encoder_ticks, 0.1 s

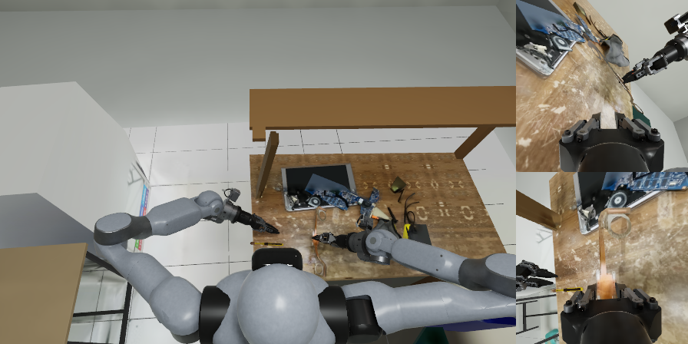R joints -73 -23 2 132 137 -12 -3, 304 -200 81, 33 54 -78, -9 -80 -59, 33. L joints -13 -40 77 -98 -91 26 38, 340 -40 79, -24 -88 -42, -68 -16 71, 24. Camera -80 31 1254, 51 0 -86, -1 -100 -1
1212,1792,2065,3552,3609,1907,2013,33,1902,1598,2919,937,1008,2342,2482,24

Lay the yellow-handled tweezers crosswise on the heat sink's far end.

1161,1793,2180,3577,3638,1884,2167,0,1859,1604,2944,904,1086,2330,2466,25
